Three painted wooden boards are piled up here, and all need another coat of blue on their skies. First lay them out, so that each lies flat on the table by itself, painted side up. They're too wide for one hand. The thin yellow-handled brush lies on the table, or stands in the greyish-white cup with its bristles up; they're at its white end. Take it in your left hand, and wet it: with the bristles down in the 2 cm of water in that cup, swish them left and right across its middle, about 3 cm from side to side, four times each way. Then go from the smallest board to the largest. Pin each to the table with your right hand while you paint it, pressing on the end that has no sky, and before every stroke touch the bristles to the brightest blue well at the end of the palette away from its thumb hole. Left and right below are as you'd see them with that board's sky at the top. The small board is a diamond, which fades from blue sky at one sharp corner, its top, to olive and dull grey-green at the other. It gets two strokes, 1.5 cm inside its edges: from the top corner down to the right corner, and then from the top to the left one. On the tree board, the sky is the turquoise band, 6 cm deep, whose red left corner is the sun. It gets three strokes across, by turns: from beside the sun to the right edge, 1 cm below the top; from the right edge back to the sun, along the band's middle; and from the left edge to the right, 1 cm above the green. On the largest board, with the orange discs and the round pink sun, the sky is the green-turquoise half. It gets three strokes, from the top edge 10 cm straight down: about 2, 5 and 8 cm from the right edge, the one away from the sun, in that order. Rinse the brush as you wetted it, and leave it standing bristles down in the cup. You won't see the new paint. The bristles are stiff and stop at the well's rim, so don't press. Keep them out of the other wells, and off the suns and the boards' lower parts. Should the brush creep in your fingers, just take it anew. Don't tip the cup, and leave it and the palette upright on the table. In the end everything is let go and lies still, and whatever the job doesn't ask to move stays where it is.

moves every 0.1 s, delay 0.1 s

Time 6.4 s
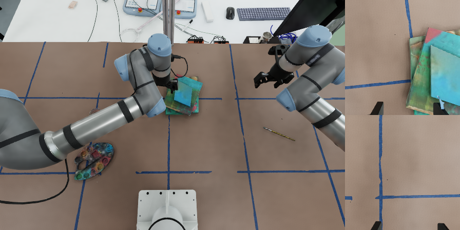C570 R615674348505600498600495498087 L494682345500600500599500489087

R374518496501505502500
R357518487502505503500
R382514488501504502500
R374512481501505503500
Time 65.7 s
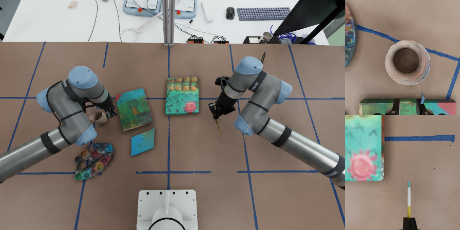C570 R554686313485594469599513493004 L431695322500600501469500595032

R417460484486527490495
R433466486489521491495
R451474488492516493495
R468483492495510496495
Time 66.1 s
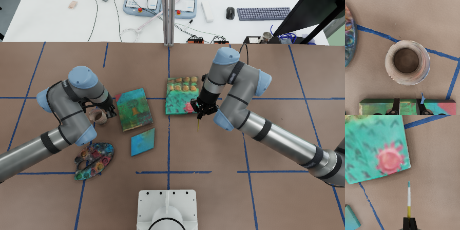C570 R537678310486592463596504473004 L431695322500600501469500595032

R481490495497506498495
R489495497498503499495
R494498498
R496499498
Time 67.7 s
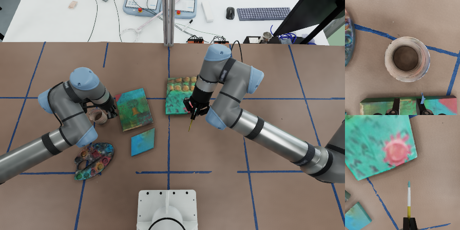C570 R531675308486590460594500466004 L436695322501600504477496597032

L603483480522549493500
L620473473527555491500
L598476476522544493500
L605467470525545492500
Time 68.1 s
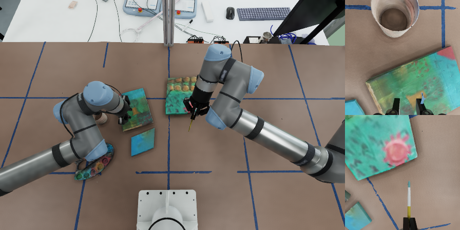C570 R531675308486590460594500466004 L456692318510598517511481598032

L610458463527546492500
L620446455531548490500
L596454462526538492500
L595446457527536491500
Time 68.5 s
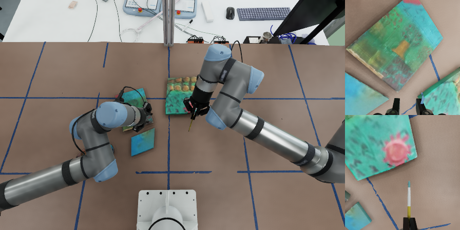C570 R531675308486591460594500466004 L486681309528590533548457576032

L589441455528533491500
L586436452529531491500
L579435453528527492500
L565440458524522493500
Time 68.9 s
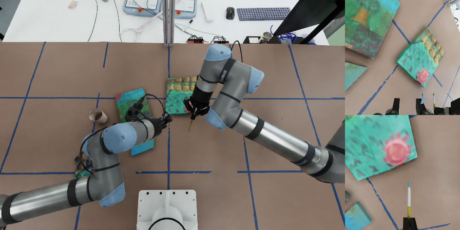C570 R531675308486591460594500466004 L504670300543580542560440553032

L547453468518516494500
L530468479512510496500
L517481487507506497500
L509489493503503499500
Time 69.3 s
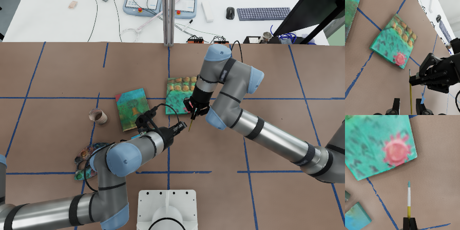C570 R531675308486591460594500466004 L517657292553570547564430532032

L505494496
L503496498
L502498499
L502499499
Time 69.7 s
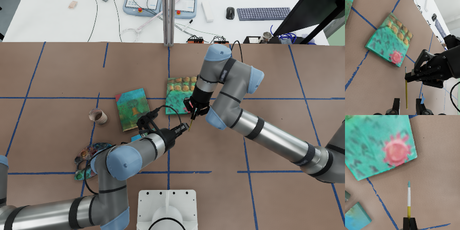C570 R531675308486591460594500466004 L518656291554569548564429530032

hold
hold
hold
hold
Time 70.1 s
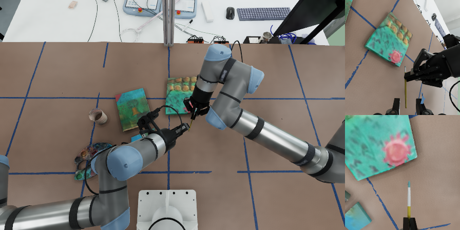C570 R531675308486591460594500466004 L519656291554569547564429530032

hold
L502505503
L505509506
L509513509
L511515511
L511516512501500499500
L511516512
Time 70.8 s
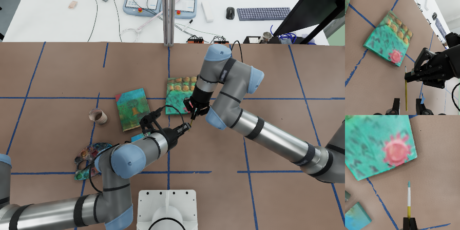C570 R531675308486591460594500466004 L521659292554569547564429530032

L510515511
L508512509
L508511508
L507510508
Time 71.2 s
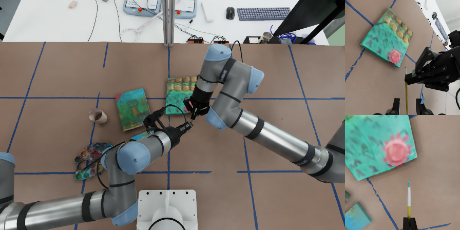C570 R531675308486591460594500466004 L523662295555569548564429530032

L507510508
L506509508
L506508507
L505508507
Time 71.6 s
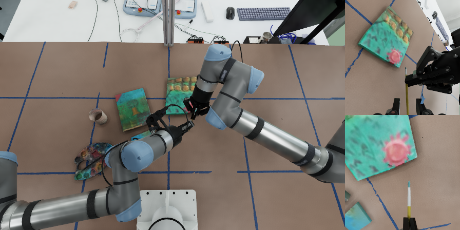C570 R531675308486591460594500466004 L525665296555569548564429530032

L505507506
L504506506
L504506505
L504505505
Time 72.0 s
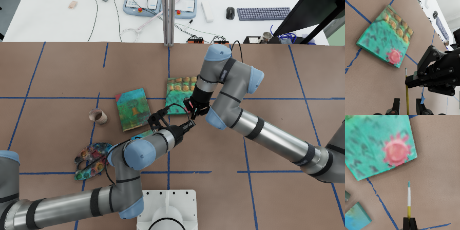C570 R531675308486591460594500466004 L526666297555569548564429530032

L503505505
L503504504
L502503504
L502503504
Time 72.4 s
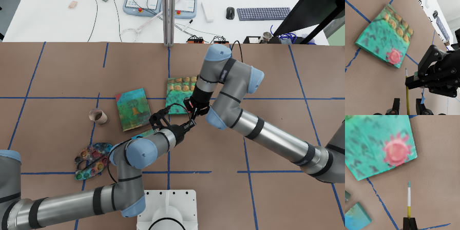C570 R531675308486591460594500466004 L527667298555569548564429530032

L502503503
L502503503
L502503503
L501502503
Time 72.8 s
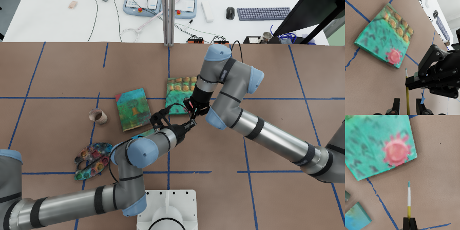C570 R531675308486591460594500466004 L528668298555569548564429530032

L501502504
L501502504
L502503504
L502503504
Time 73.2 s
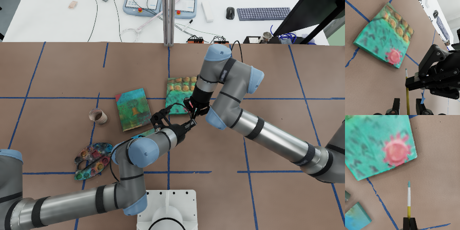C570 R531675308486591460594500466004 L528669299555569548564429530032

L502503503
L502503503
L501502503
L501501502
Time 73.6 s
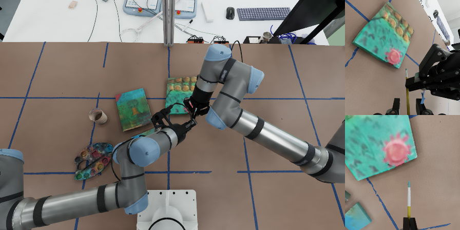C570 R531675308486591460594500466004 L529669299555569548564429530032

L500500502500501500468
L500500502500501500468
L499500502500501500468
hold
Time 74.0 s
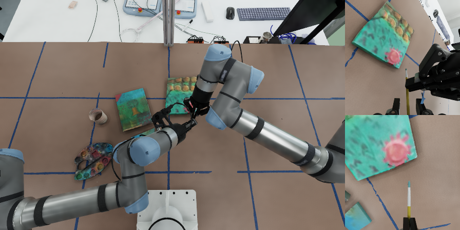C570 R531675308486591460594500466004 L529669300555569547564429529023

L500500501500500500477
L500500500500500500491
L500500500500499500495
L500500500500499500495
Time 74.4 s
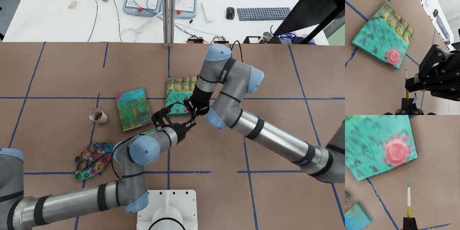C570 R531675308486591460594500466004 L529669300555569547564429529005

L500500500500499500495
hold
hold
hold
hold
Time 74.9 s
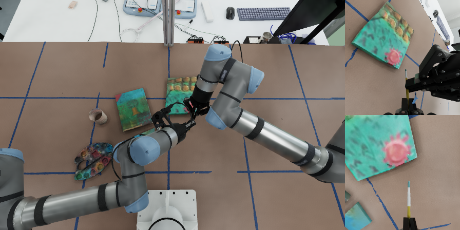C570 R531675308486591460594500466004 L529669300555569548564429530005

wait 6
R500500500500500500521
R500500500500500500521
R500500500500500500521
R500500500500500500521
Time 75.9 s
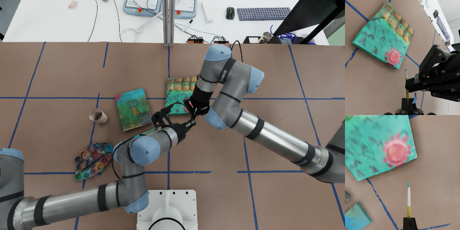C570 R531675308486591460594500466017 L529670300555569548564429530005

R500500500500500500509
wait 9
R500497501
R501494502
R501489504
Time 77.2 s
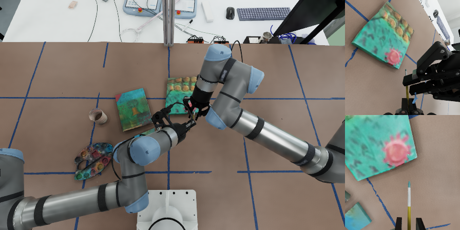C570 R531675308486591460594500466026 L529669300555569547564429530005

R502484507
R502480508
R502483507
R502482508
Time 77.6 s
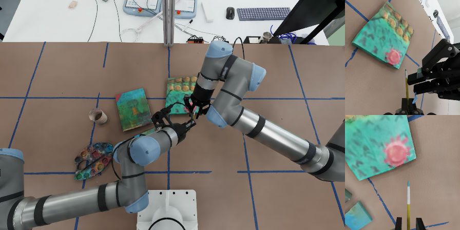C570 R532671309486591460594500466026 L529669300555569548564429530005

R502481508
R503479509
R503477510
R503477510
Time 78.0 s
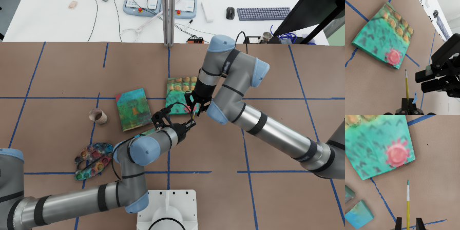C570 R532667311486591460594500466026 L529669300555569548564429530005

R503476510
R502481508
R502486506
R501491504
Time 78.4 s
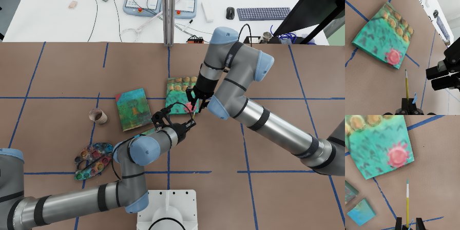C570 R533662313486591460594500466026 L529669300555569548564429530005

R500495502
R500497501
R500498501
hold
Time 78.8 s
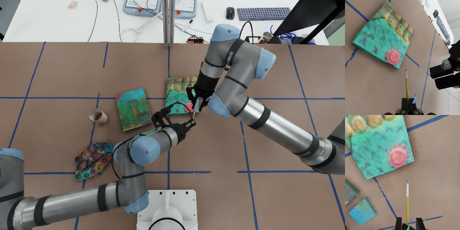C570 R533661314486591460594500466026 L529669300555569548564429530005

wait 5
L495501503
L482502511496497500495
L461504524491492501495
L435504539484486502495
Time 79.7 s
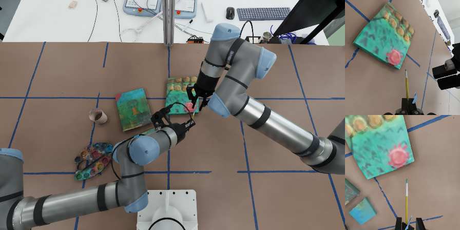C570 R533661314486591460594500466026 L527670300555569547563429531005

L407503550478479503495
L380499557472472504495
L400497545477476503495
L384491544473470503495
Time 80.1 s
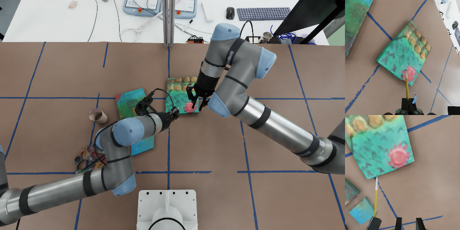C570 R533661314486591460594500466026 L504671313545579542557439555005

L370484539470464502495
L394485529476470502495
L379477525473463501495
L370469516471458500495
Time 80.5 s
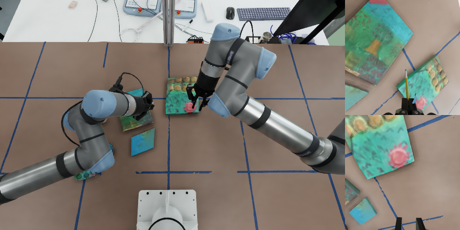C570 R533661314486591460594500466026 L477668321533588533541455579005

L395473511477465500495
L388465503475460499495
L389459495474457498495
L389454489473454498495
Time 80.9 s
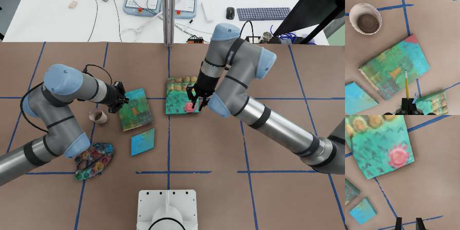C570 R533661314486591460594500466026 L449661323524594523512474596005

L397452484474454497495
L414456482478459497495
L437465484483468497495
L460476488489479498495
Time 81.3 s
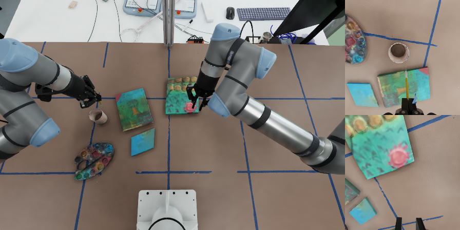C570 R533661314486591460594500466026 L427652320521597512480492598005

L477486493494488499495
L488492496497494499495
L494496498499497500495
L497497499
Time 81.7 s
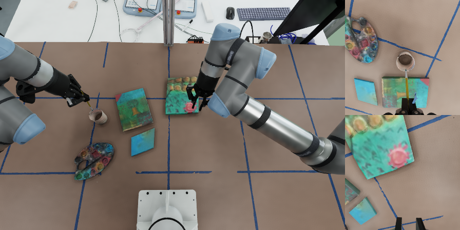C570 R533661314486591460594500466026 L420648318521598508466500594005

L499498500
hold
hold
hold
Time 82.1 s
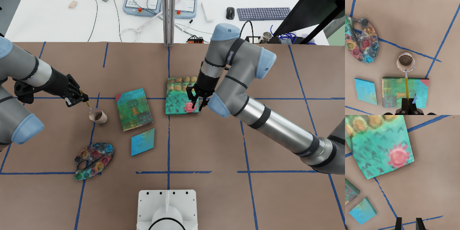C570 R533661314486591460594500466026 L419647318520598508465500594005

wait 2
L500506500
L500512500
L500518500
L499524499
L499526499
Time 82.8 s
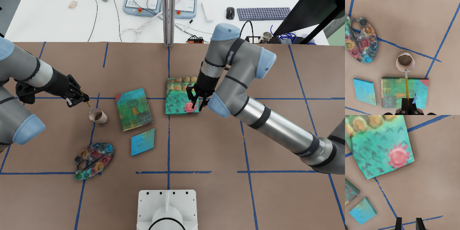C570 R533661314486591460594500466026 L420649318520598508466499594005

L499527499
L499522499
L498522499500500499495
L497522499
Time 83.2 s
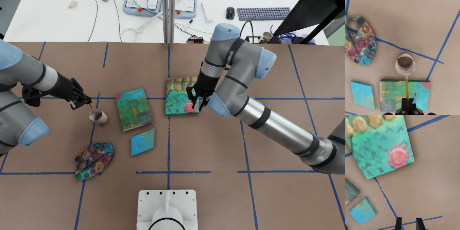C570 R533661314486591460594500466026 L419655318521598508466499594005

L496524498500500498495
L495525498
L494526498500500497495
L494526498
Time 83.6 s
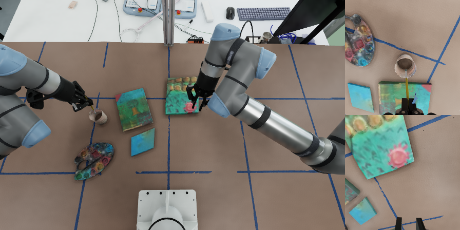C570 R533661314486591460594500466026 L419660318522597509466499594005

L495522498
L496521498
L496520498
L496520498
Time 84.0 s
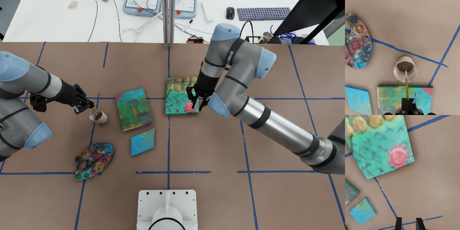C570 R533661314486591460594500466026 L418665318524597509466500594005

L496519498501500500495
L497518498
L497517499
L497516499
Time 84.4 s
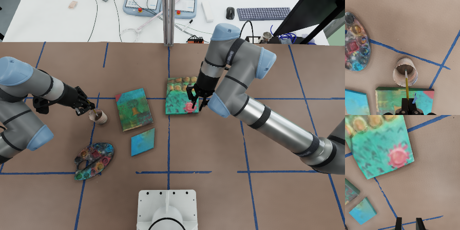C570 R533661314486591460594500466026 L417669318524597510466499594005

L497515499
L497513498
L498512498
L498511498
